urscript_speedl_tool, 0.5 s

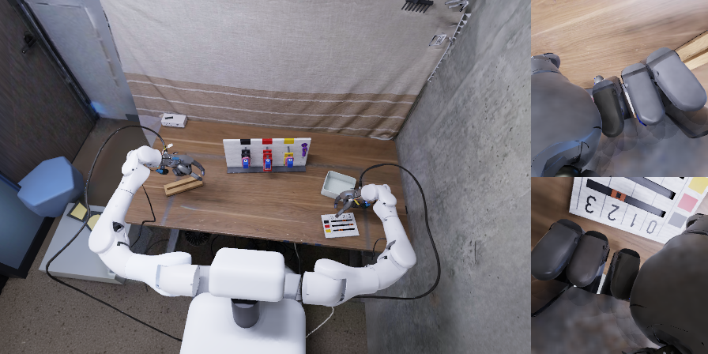R 390 1330 640, -38 81 -44, -22 -54 -81, 77, tips -31 -121 241, -31 -206 240, -4 -138 138, 19 -142 130, 32 -145 124. L -279 1128 715, 56 68 -47, -2 58 81, 52, tips -54 137 231, -52 198 232, -18 138 131, 4 142 127, 23 144 123. Camera 1394, 1 84 54, 100 -2 0

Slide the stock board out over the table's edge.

speedl(in_tool([0.023, -0.008, 0.003, 0.05, 0.16, -0.11]), a=5) # right
rq_move(42) # right
set_thumb([0.000, 0.000, 0.000]) # right
set_index([0.000, 0.000, 0.000]) # right
set_middle([0.000, 0.000, 0.000]) # right
set_ring([0.000, 0.000, 0.000]) # right
set_little([0.000, 0.000, 0.000]) # right
speedl(in_tool([0.000, 0.000, 0.001, 0.00, 0.00, 0.00]), a=5) # left
rq_move(107) # left
set_thumb([0.000, 0.000, 0.000]) # left
set_index([0.000, 0.000, 0.000]) # left
set_middle([0.000, 0.000, 0.000]) # left
set_ring([0.000, 0.000, 0.000]) # left
set_little([0.000, 0.000, 0.000]) # left
